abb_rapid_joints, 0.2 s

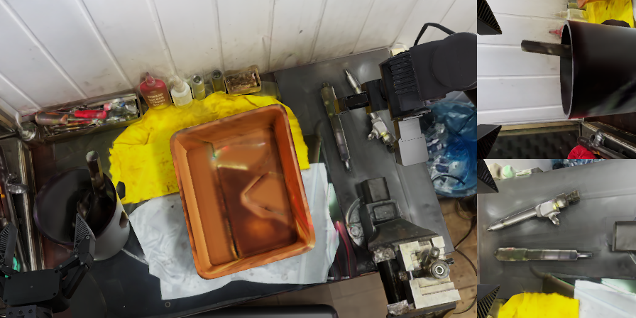R joints -83 -38 85 -72 52 -60 48, 542 -192 126, 26 5 -97, -21 98 0, 103. L joints -56 125 -120 -152 -127 31 -41, 297 378 261, 93 12 -35, -13 99 0, 103. Camera 170 65 1073, 26 0 -97, 0 -100 0
T_ROB_R: MoveAbsJ [-83.1,-38.0,85.3,-71.8,52.3,-60.4,48.4], vmax, fine, tool0;
T_ROB_R: g_MoveTo 103.0;
T_ROB_L: MoveAbsJ [-55.6,124.7,-120.4,-152.2,-126.6,31.1,-40.7], vmax, fine, tool0;
T_ROB_L: g_MoveTo 103.0;

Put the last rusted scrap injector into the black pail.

T_ROB_L: MoveAbsJ [-55.5,125.0,-120.2,-152.5,-126.6,31.0,-40.6], vmax, fine, tool0;
